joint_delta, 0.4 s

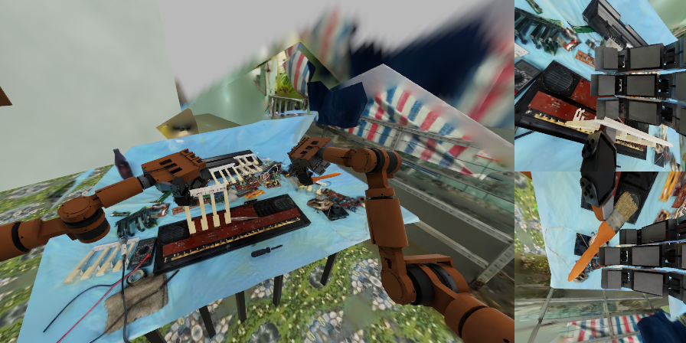R joints 156 -95 -90 -71 14 65 -46, 702 -228 202, -19 -49 -85, -87 48 -8, 13, tips -137 -56 127, -142 -98 115, -84 -96 111, -64 -122 100. L joints -165 -37 -6 107 -157 16 -91, 580 229 202, -3 12 -99, 99 13 -2, 0, tips -137 72 115, -98 69 102, -68 86 98, -47 112 88. Torso joints 359. Base. Camera 80 0 609, 86 0 -50, 0 -100 -1

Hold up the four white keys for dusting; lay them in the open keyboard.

R500500500500500500500498t500500500i500500500m500500500r500500500 L671506361477589441505500t500500501i500500500m499501500r500501500 B500500500
